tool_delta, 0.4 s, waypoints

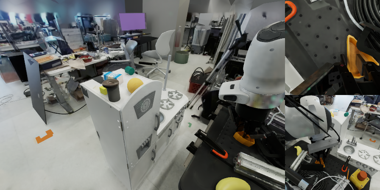R 363 347 267, 31 95 6, 17 1 -99, 25. Camera 367, 0 57 82, 100 0 0

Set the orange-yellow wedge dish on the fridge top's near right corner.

R501501498499500500475
